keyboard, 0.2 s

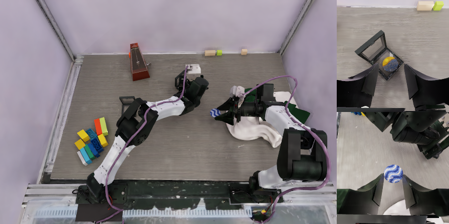R 183 820 467, -94 27 23, 24 1 97, 42. L 74 892 668, -1 35 93, 100 2 1, 57. Camera 951, -3 87 50, 100 3 0

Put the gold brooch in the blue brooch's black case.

R> x4 L> d2 f4 w3
